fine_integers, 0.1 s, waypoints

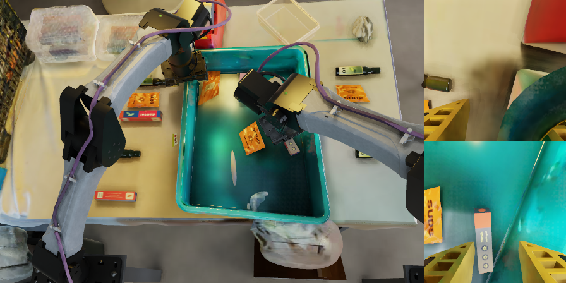R 329 -67 60, 30 -11 -95, 42 -88 23, 40. L 468 175 29, 11 3 -99, 18 -98 -1, 49. Camera -1 0 846, 34 12 -93, 4 -99 -12
32911,-6692,6011,28526,6872,3983,4045,46845,17549,2943,-31001,-2725,-1828,4883

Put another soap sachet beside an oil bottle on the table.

32972,-6249,4958,28468,7002,4288,3942,46799,16789,3784,-31516,-2465,-1876,5039
